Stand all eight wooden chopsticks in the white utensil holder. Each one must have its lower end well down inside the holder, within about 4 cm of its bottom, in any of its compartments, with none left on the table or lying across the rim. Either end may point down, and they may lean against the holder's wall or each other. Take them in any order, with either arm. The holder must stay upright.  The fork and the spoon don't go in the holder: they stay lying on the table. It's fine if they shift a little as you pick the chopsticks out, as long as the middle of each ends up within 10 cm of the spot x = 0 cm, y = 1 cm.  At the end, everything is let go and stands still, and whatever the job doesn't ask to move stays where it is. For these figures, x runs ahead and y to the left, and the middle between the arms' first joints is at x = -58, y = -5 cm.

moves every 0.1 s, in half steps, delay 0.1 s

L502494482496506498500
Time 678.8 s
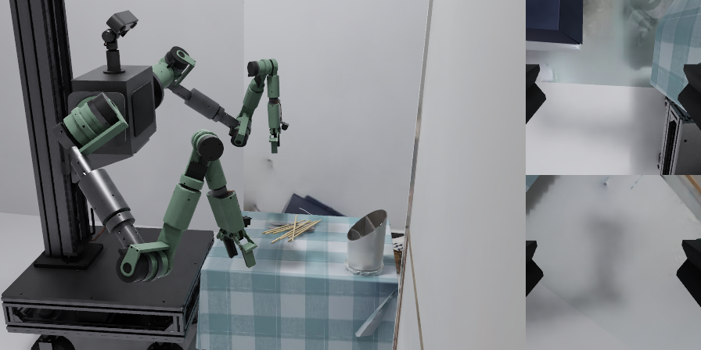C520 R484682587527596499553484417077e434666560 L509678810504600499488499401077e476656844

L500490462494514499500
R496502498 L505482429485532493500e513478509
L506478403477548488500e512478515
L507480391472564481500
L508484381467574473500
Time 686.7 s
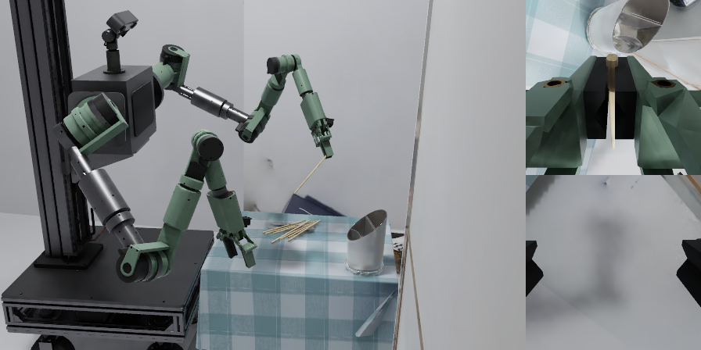C520 R484682587527596499553484417077e434666560 L551645701533578446508441420004e494635790

L568434396530560422497
L571446390532554424497
L575456386537550426497
L575472386532540438497
L575484388525530453497
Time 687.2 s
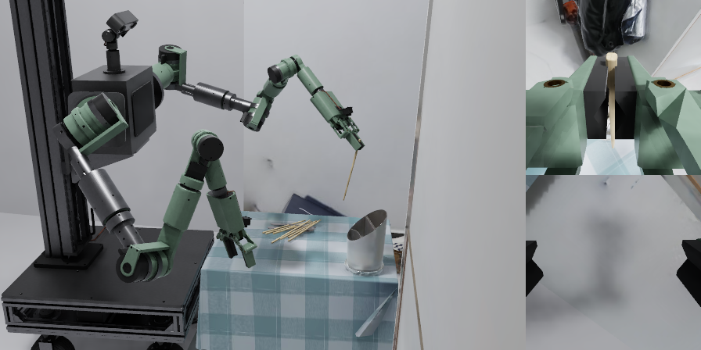C520 R484682587527596499553484417077e434666560 L571630673555563445437489423004e496618778

L559500413514516476497
L542506439501504494497
L521506470
L505498491e500484496
Le505490506
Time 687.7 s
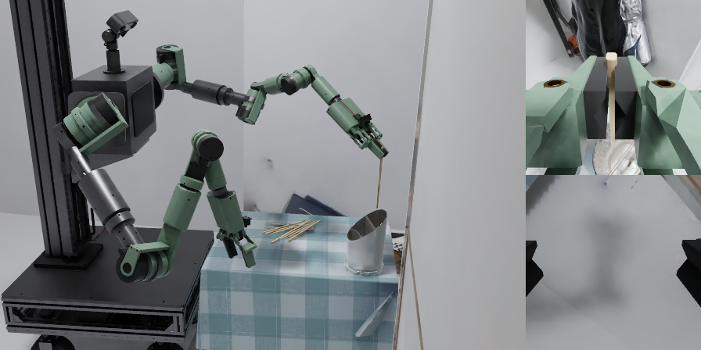C520 R484682587527596499553484417077e434666560 L583631656559559445429506430004e492608764

hold
hold
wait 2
L502516496
L503532492
L501566494
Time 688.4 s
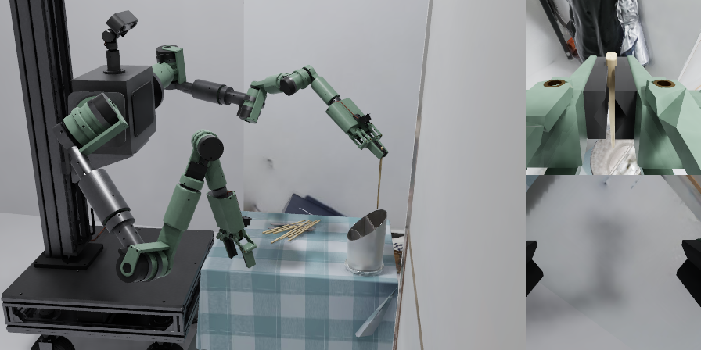C520 R484682587527596499553484417077e434666560 L583632655559558444428506431004e492608764

L500596498
L498612502
L498610500
L498606500e491540507
L500600502e490532505
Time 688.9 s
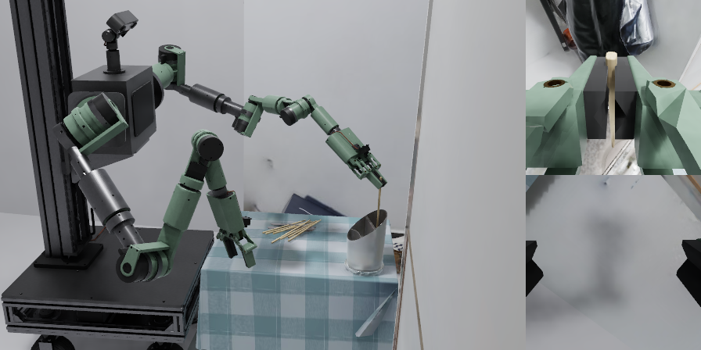C520 R484682587527596499553484417077e434666560 L583656655559558444428506430004e489620764

L500578500
L500562502
L498542500
L498528500
L500516500500500500514
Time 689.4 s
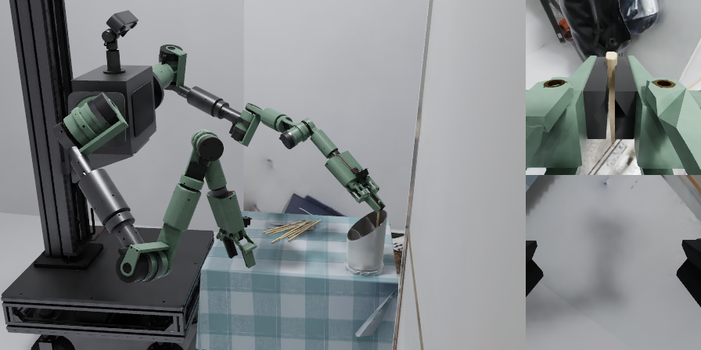C520 R484682587527596499553484417077e434666560 L583673655559558445428507430004e487627764

L500506500500500500512
L500502500500500500510e506488503
Le506488503
hold
hold
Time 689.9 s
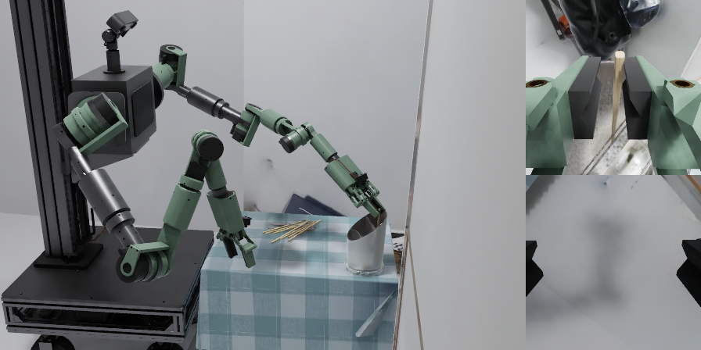C520 R484682587527596499553484417077e434666560 L583675655559559445429506430014e487626764

hold
hold
hold
hold
hold
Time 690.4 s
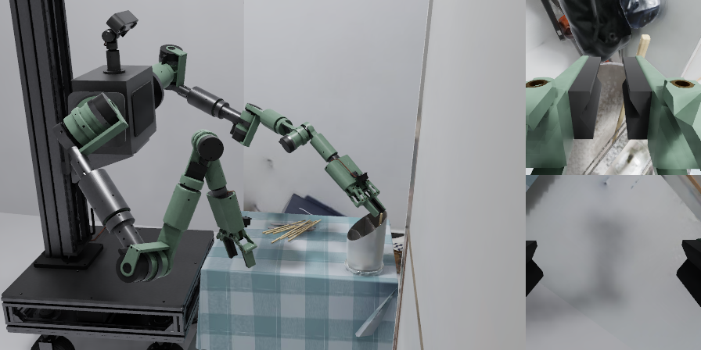C520 R484682587527596499553484417077e434666560 L583675655559559445429507430014e487626764

hold
hold
hold
L484494518
L469488533
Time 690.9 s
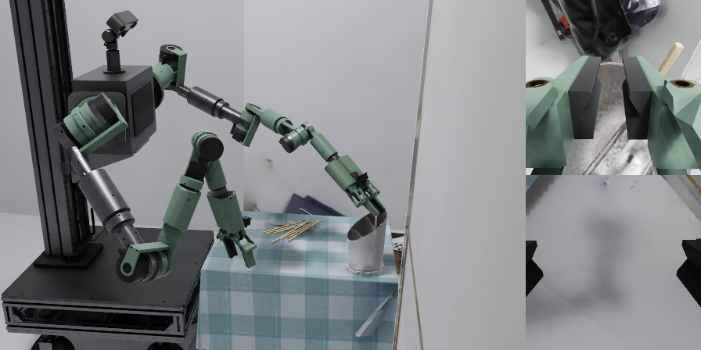C520 R484682587527596499553484417077e434666560 L582674655559558444428506430014e487627767

L453488571499496506540
L436488599497492514540
L436494615493482533536
L436498619489474547517
L440502621488468558506
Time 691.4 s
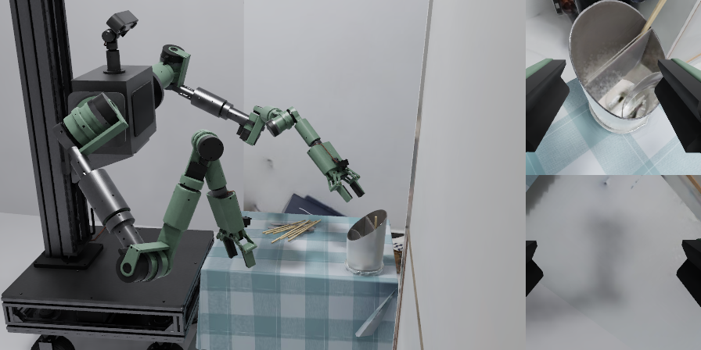C520 R484682587527596499553484417077e434666560 L567671676553566447435490424056e493635790

L440508621488462564500
L444512620491456567500
L444518620493452573500
L450524620498446575500
L452530616504442574500
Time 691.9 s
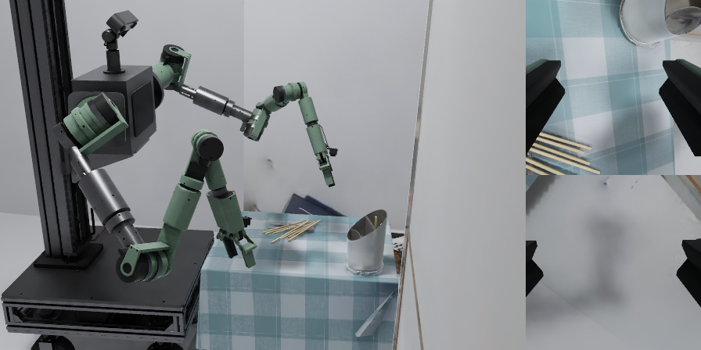C520 R484682587527596499553484417077e434666560 L551675707524586455489457410059e496635804

L457538607510440573500
L460544599513440571500
L468554580519444564500
L476562563522450558500
L486552536516464539500
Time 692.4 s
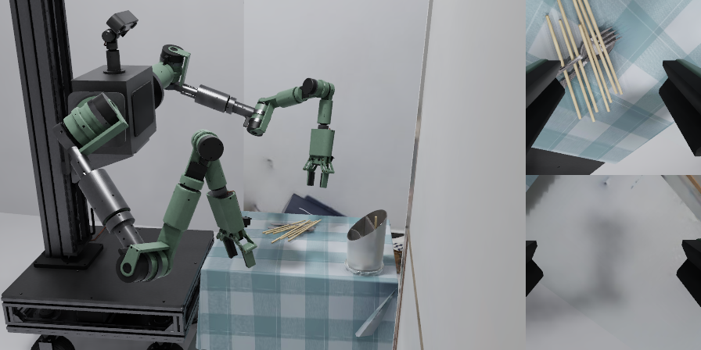C520 R484682587527596499553484417077e434666560 L543686733489594468555479419059e497632807

L491542513510478523500
L496538502505490512500
L498534500
L500528500
L500526500
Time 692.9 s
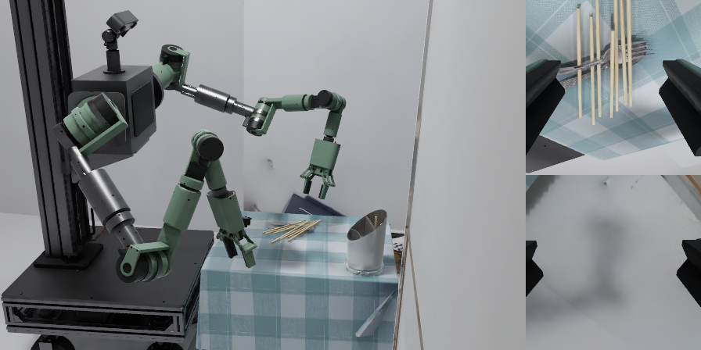C520 R484682587527596499553484417077e434666560 L540697737474593472572499431059e498630801

L500514500
L498504500
hold
hold
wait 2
L489516489500502500466
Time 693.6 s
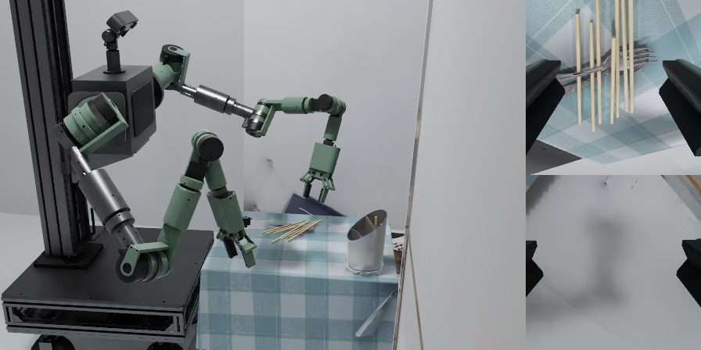C520 R484682587527596499553484417077e434666560 L540700737474593472572500431059e497632800

L479532476500502500466
L475554472500502500475
L477568474500502498495
L484560486500502500506
L493546495
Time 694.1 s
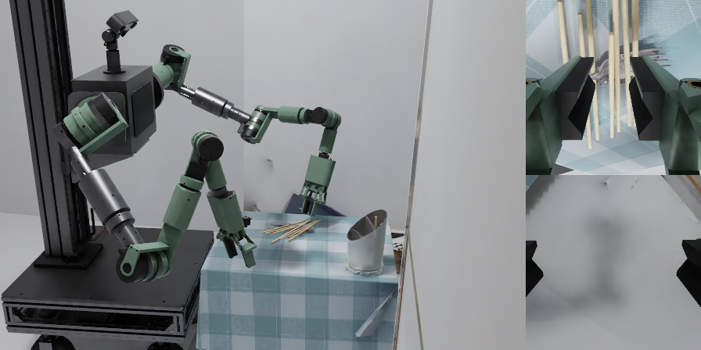C520 R484682587527596499553484417077e434666560 L535712732474593473571499430023e494637798

L498532498
L498522500
L498512500500500500477
L500504500500500500477
L500500500500500500486
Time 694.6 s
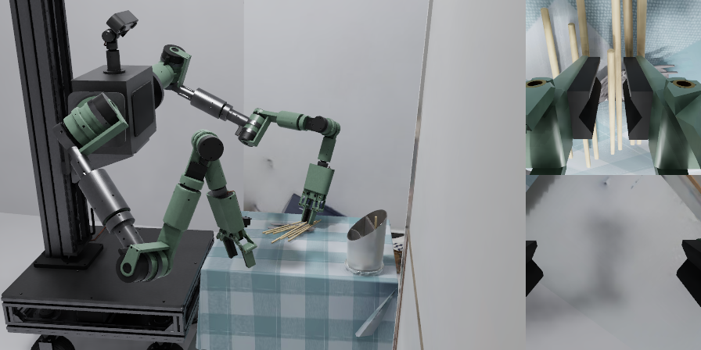C520 R484682587527596499553484417077e434666560 L535718731474593473571499430009e493640796

hold
hold
hold
L502476498
L502452498
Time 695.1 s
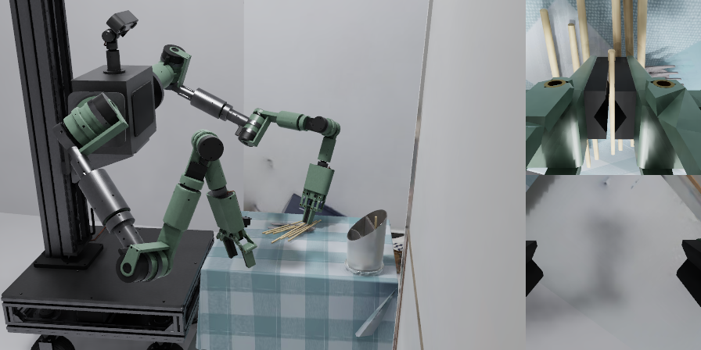C520 R484682587527596499553484417077e434666560 L535718731474593473571499430003e493639796

L507414489500502496498
L512386483497504494498
L519372470493512487498
L524372463490518479498
L530374455487526469498
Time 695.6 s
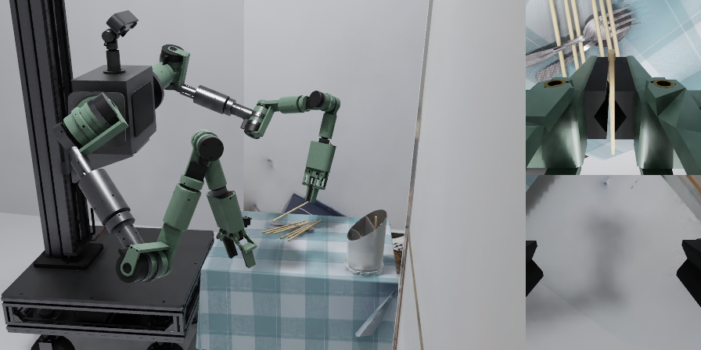C520 R484682587527596499553484417077e434666560 L537696727477593472567494426003e497632797

L533378450484532463498
L536384444484536457498
L540386438485540451498
L543392429486544445498
L547396425488546439498e504476479
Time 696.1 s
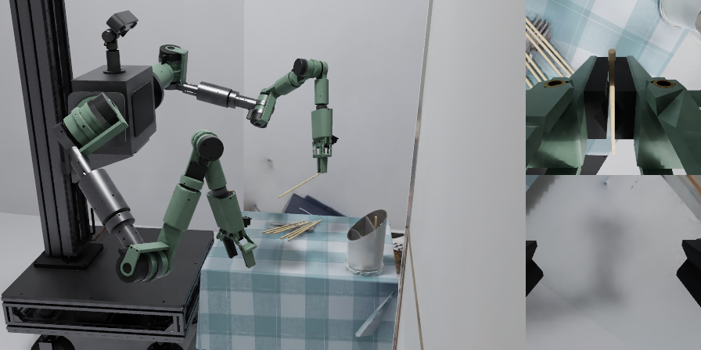C520 R484682587527596499553484417077e434666560 L547661711504592461529462412003e500620796

L550404418493548432498e500482476
L553408412497548430498
L557418406502548425498
L558426403506546421498
L560442397510542423498
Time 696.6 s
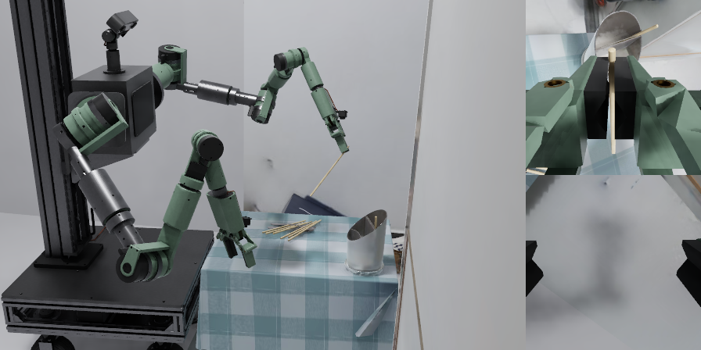C520 R484682587527596499553484417077e434666560 L560639692537579450467461414003e501615792

L565452393514538424498
L565470393514528438498
L566486395511520453498
L550502422505510475498
L535508446501504494498
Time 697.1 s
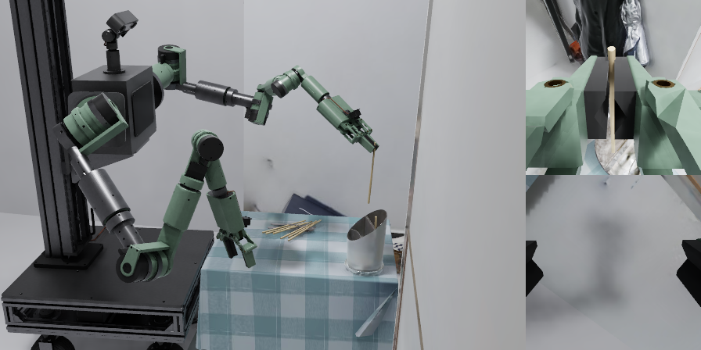C520 R484682587527596499553484417077e434666560 L578629662562553442429505429003e498612779

L517506474
L503498492
hold
hold
L497516494
L495532490
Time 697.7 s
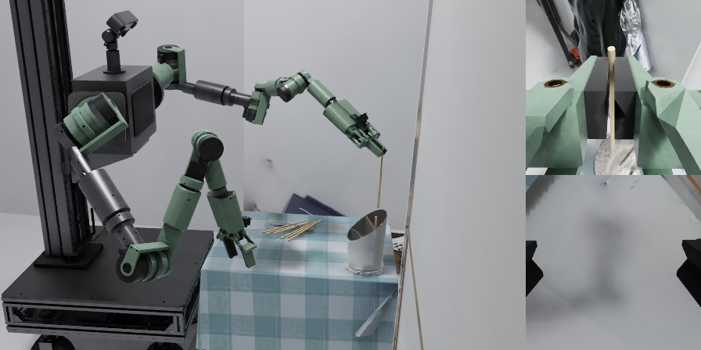C520 R484682587527596499553484417077e434666560 L582630658562552442429507430003e495611772

L497568494
L500596498
L500612500
L498610500
L498606502
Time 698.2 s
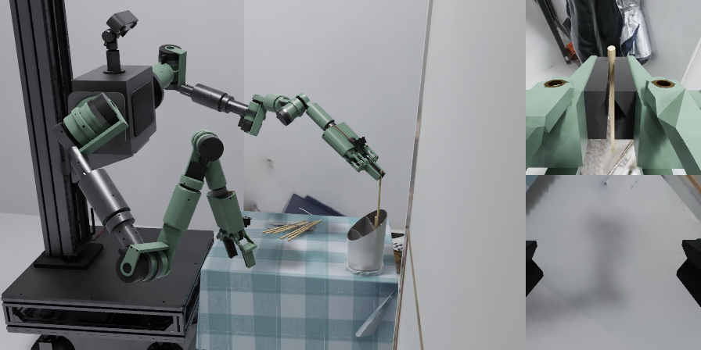C520 R484682587527596499553484417077e434666560 L582650656562552441428507431003e493621772

L498602500
L498582500
L498562500e492516501
L500542500e498506502
L500528500
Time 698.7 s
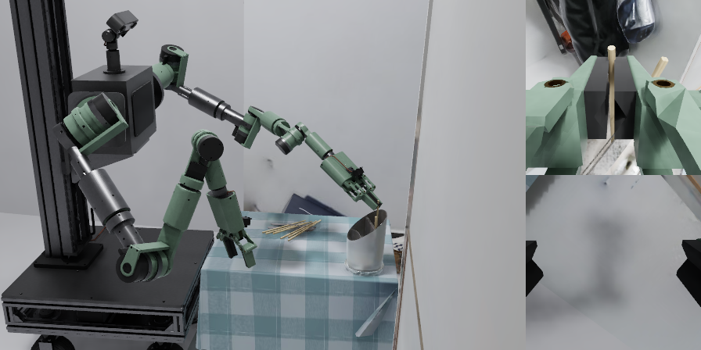C520 R484682587527596499553484417077e434666560 L581671656562552441428507431003e489631772

L500516502500498500514
L500506502500498500512
L500502500500500500511
hold
hold
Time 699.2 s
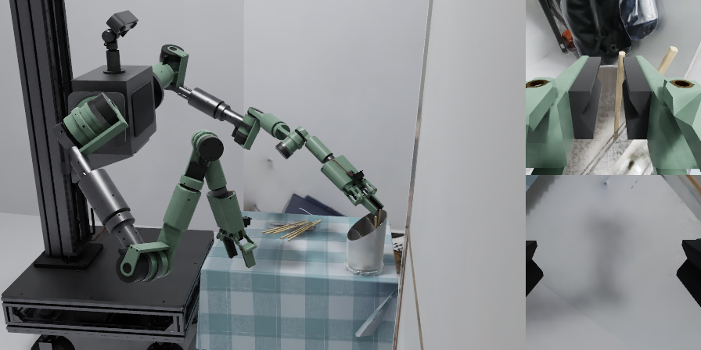C520 R484682587527596499553484417077e434666560 L582674656562552442429507430014e488632772

hold
hold
hold
hold
hold
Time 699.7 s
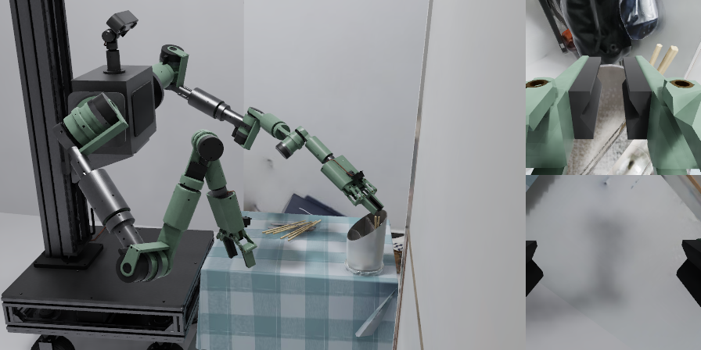C520 R484682587527596499553484417077e434666560 L582674656562552442429507430014e489632773

L482494520
L464488540
L439488575502498504532
L418488601503496508532
L413496616505490512523
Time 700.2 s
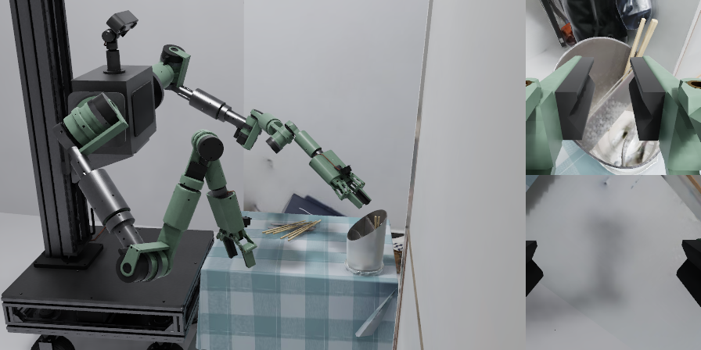C520 R484682587527596499553484417077e434666560 L571671666561554442429506430031e491637786

L414504618506488516505
L413510616508486517500
L416516617510484519500
L413522616510482521500
L416528617510480523500
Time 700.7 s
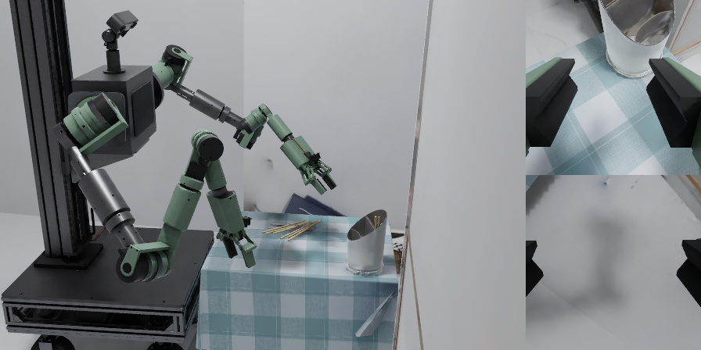C520 R484682587527596499553484417077e434666560 L547673696559566454438500422045e490645806

L417540615512478523500
L421548613512476523500
L426566602512476523500
L435580593514476523500
L458576559512482517500e466542503
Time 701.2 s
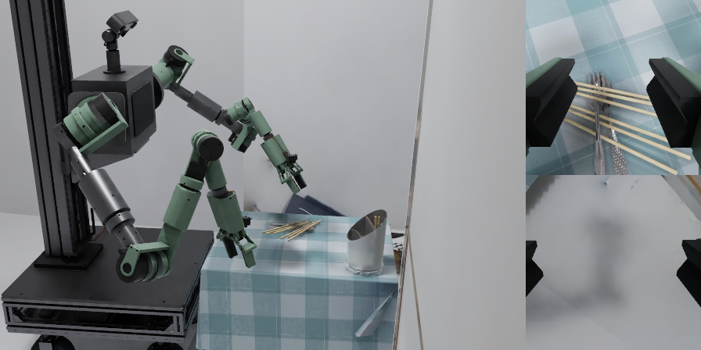C520 R484682587527596499553484417077e434666560 L529684722552580471454497411045e486652815

L481564526507488509500e469536495
L491550507502494504500
L496540502
L500530500
L500524502
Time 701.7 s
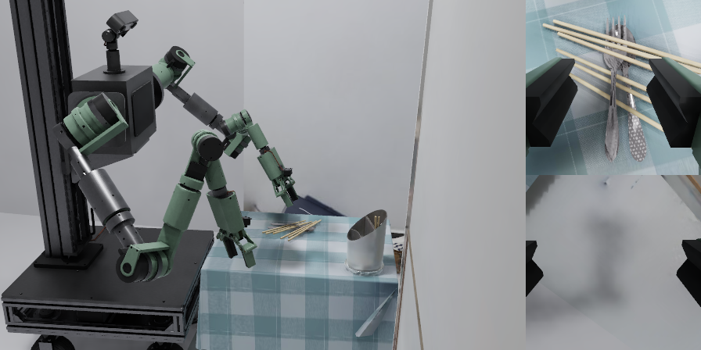C520 R484682587527596499553484417077e434666560 L523699731547586481464500407045e479659816

L500514502
L500504500
hold
hold
L485516508500502500480
